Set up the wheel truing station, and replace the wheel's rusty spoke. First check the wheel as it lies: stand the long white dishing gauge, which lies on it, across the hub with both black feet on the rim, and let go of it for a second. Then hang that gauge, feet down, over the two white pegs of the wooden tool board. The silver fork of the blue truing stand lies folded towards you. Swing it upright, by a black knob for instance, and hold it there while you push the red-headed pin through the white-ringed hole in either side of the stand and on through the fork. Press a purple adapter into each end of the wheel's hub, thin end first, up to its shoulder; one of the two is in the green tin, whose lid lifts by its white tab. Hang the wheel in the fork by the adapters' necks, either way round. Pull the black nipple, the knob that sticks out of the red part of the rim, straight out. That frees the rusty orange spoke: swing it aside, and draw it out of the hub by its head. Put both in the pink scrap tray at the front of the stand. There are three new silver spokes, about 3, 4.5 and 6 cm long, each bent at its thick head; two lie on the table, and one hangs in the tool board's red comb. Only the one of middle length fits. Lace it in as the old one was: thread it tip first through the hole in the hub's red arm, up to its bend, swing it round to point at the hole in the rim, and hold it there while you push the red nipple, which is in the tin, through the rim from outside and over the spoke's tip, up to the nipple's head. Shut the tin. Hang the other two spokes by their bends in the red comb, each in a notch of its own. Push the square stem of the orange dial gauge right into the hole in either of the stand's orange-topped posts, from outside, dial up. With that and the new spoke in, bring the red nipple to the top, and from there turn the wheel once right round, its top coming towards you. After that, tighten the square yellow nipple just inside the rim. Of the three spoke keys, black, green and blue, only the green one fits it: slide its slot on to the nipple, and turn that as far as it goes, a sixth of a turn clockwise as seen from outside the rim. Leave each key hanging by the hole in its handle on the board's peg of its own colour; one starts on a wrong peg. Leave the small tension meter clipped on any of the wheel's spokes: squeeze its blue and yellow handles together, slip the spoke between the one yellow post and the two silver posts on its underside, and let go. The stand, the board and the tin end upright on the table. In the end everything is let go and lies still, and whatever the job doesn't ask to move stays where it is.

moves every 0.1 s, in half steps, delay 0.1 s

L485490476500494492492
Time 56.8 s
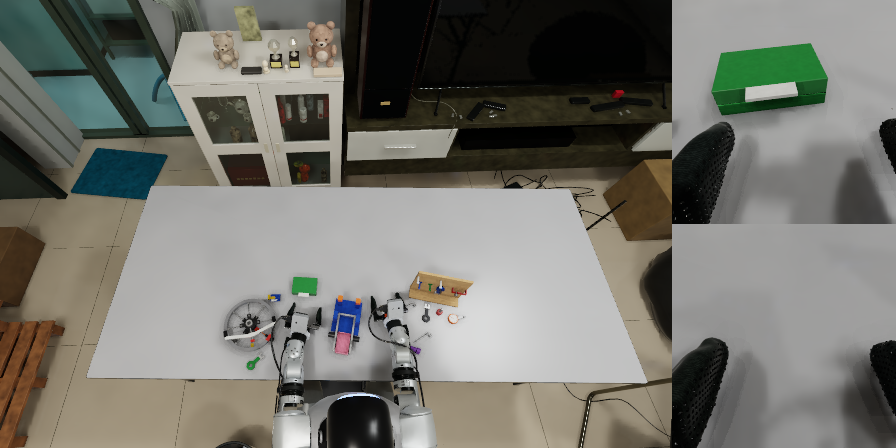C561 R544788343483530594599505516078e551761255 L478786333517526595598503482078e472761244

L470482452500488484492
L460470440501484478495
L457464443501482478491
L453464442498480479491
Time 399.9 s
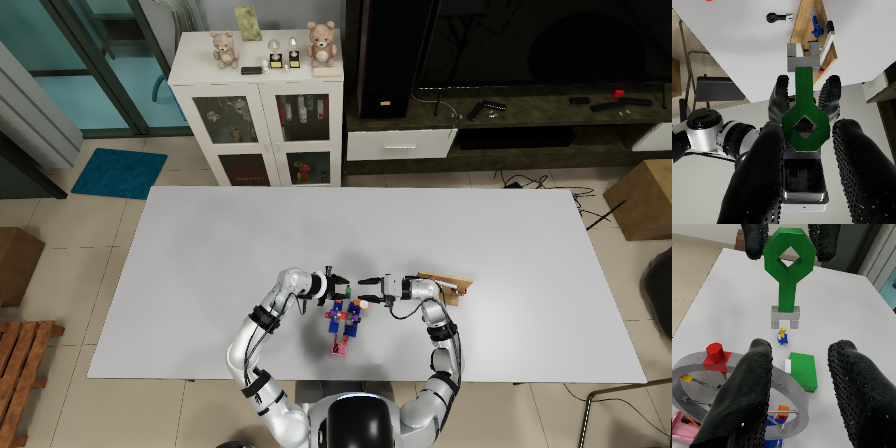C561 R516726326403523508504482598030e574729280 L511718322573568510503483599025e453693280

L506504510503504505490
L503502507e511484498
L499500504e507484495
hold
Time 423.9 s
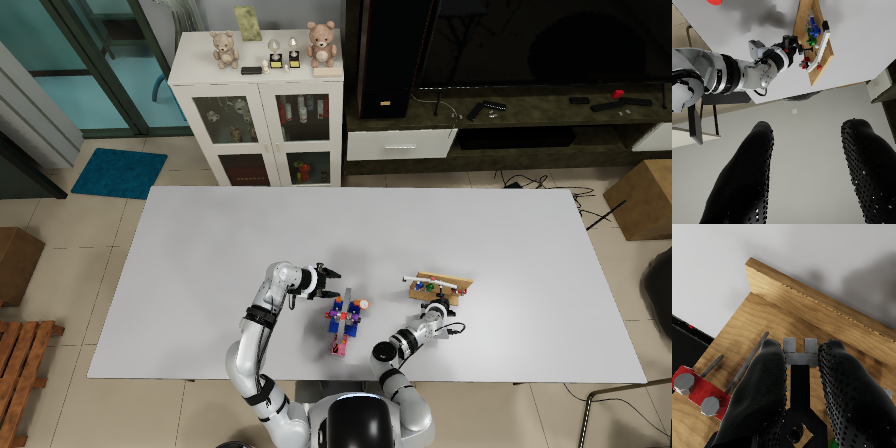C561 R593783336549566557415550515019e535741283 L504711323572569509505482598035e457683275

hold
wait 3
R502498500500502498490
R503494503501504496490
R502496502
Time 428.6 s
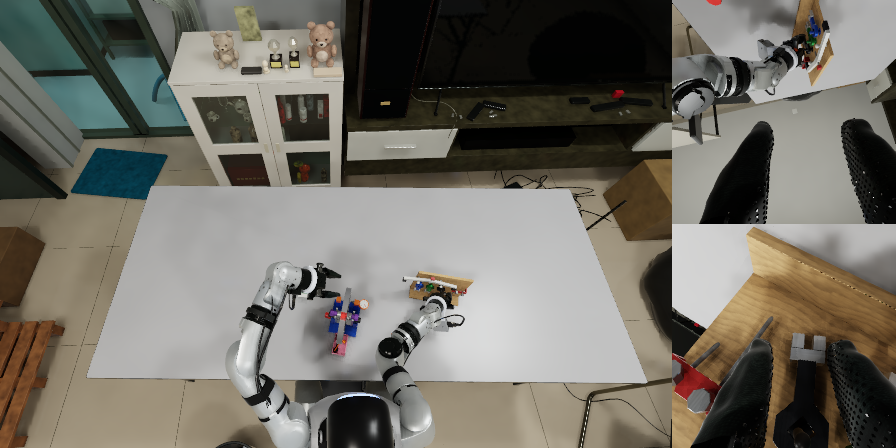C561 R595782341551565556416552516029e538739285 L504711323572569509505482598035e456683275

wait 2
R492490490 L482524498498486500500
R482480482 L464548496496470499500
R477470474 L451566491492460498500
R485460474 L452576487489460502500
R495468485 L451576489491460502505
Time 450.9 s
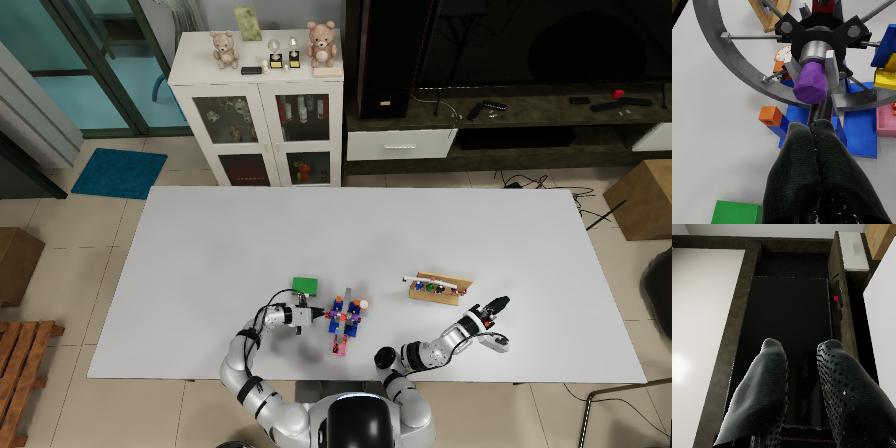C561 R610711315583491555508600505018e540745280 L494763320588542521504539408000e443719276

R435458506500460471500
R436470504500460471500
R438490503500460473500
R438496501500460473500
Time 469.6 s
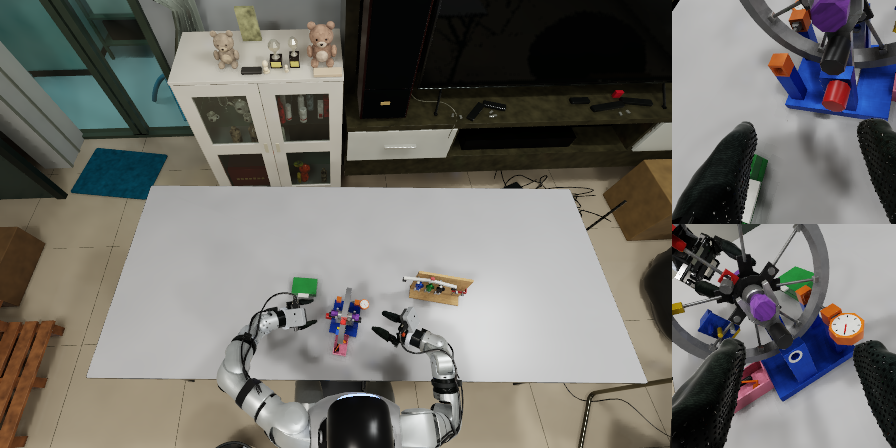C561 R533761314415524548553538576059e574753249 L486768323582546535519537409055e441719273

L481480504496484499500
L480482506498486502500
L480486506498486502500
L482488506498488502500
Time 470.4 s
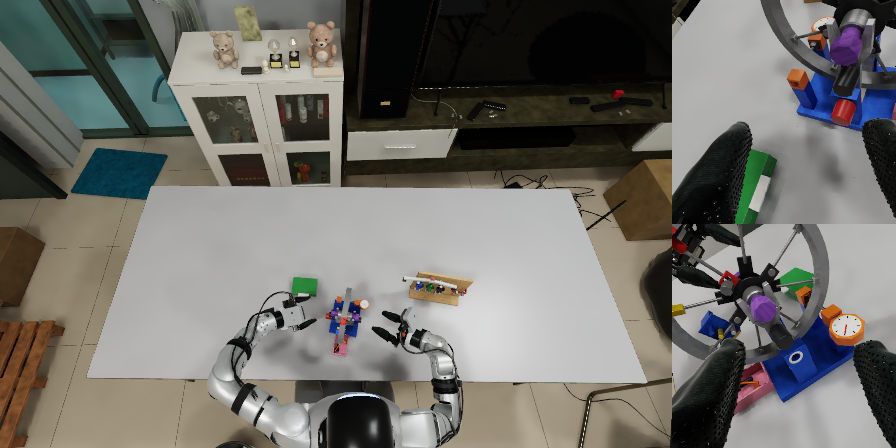C561 R533761314415523548553538575059e574753249 L485761323580544541527534410058e438713269

L482502506500492502500
L482504506500492502500
L482504506499492504500
L482504506499494504500
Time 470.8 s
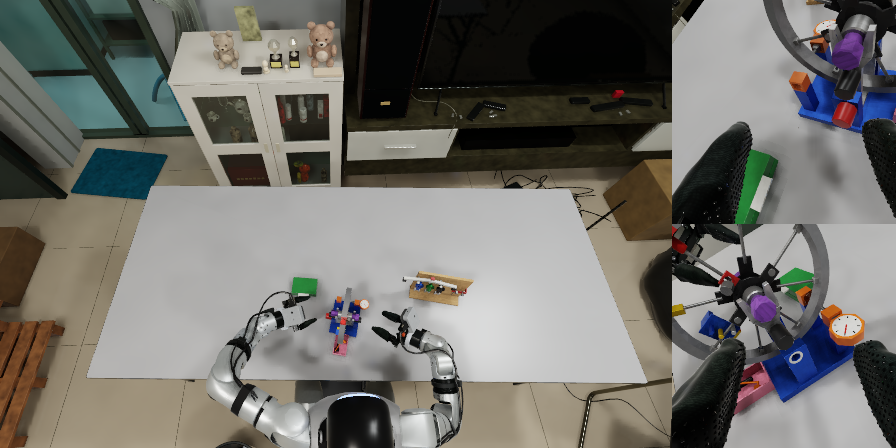C561 R533761314415523548553538575059e574753249 L485760323579544542528534410058e438713269

L485504505499494504500
L491502502
L496502501
hold
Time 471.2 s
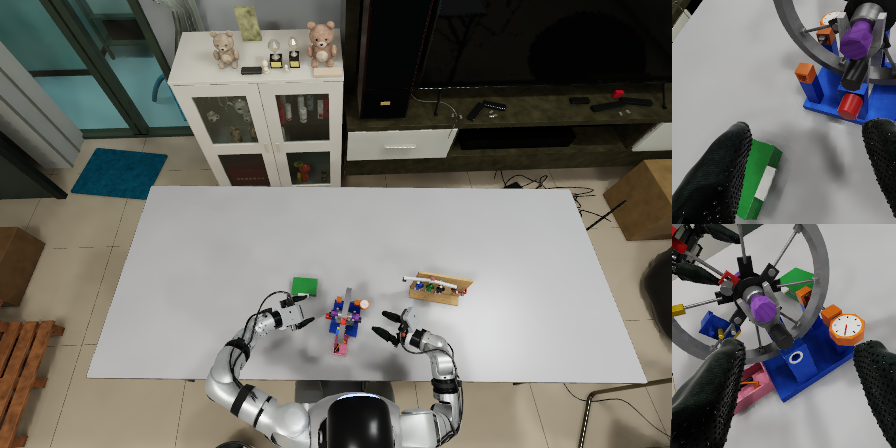C561 R533761314415523548553538575059e574753249 L483760324578545544530535411058e437713268

hold
hold
hold
hold
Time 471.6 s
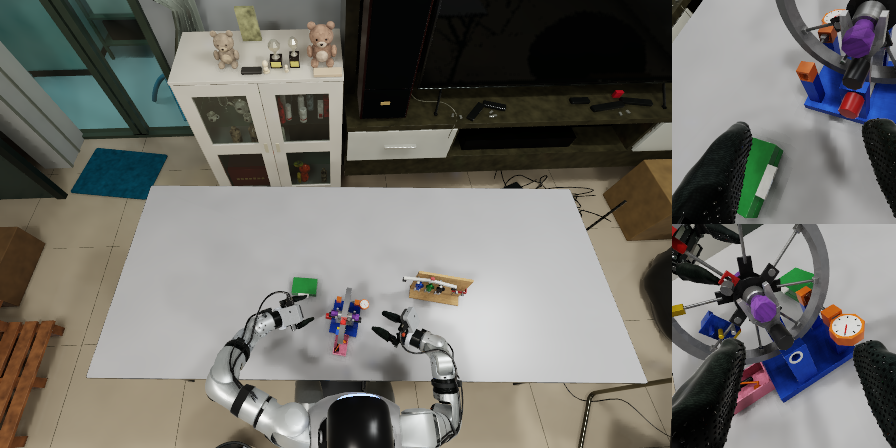C561 R533761314415523548553538575059e574753249 L483760324577545544531535411058e437713268

hold
hold
hold
hold
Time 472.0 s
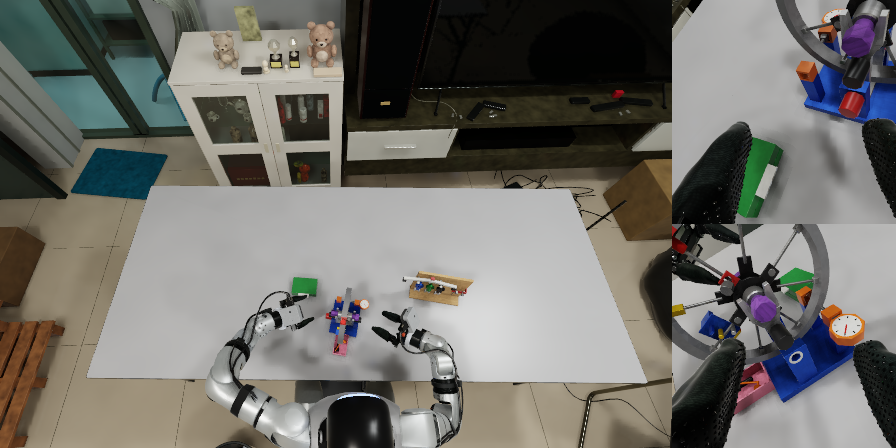C561 R533761314415523548553538575059e574753249 L483760324577545544531535411058e437713268

hold
hold
hold
hold
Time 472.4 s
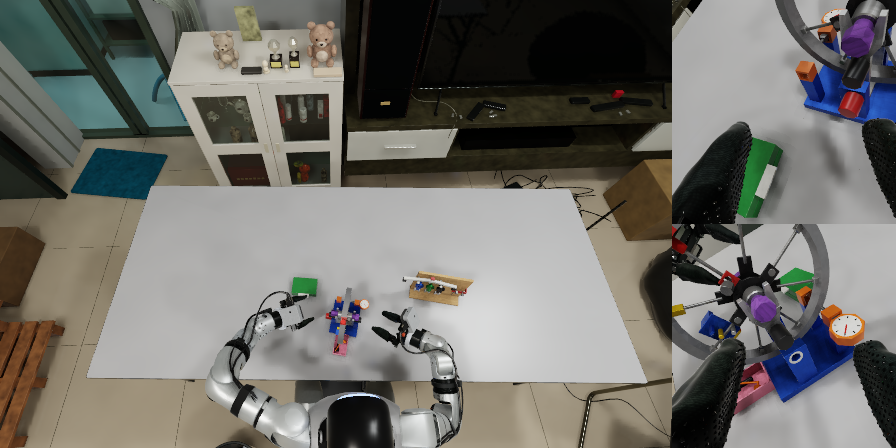C561 R533761314415523548553538575059e574753249 L483760324577545544530535411058e437713268

done
